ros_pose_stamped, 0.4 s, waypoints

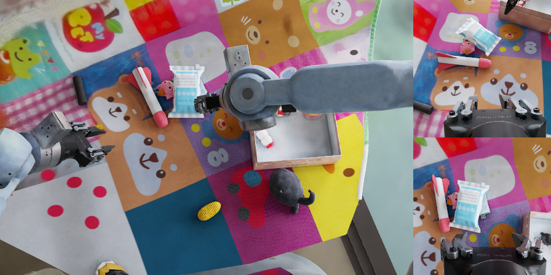R 490 -41 127, 31 11 -94, -3 -99 -12, 80. L 466 213 127, 23 -48 -85, -93 -36 -4, 39. Camera 123 76 1198, 27 -7 -96, -24 -97 0
right_pose: {position: {x: 0.4900, y: -0.0410, z: 0.1267}, orientation: {x: -0.985, y: 0.026, z: -0.157, w: 0.059}}
right_gripper: {position: 0.0796}
left_pose: {position: {x: 0.4659, y: 0.2130, z: 0.1273}, orientation: {x: 0.790, y: -0.547, z: 0.239, w: 0.140}}
left_gripper: {position: 0.0388}

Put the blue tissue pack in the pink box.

right_pose: {position: {x: 0.5431, y: 0.0133, z: 0.0873}, orientation: {x: -0.982, y: 0.122, z: -0.134, w: 0.055}}
right_gripper: {position: 0.1002}
left_pose: {position: {x: 0.4657, y: 0.2127, z: 0.1275}, orientation: {x: 0.790, y: -0.547, z: 0.240, w: 0.140}}
left_gripper: {position: 0.0381}
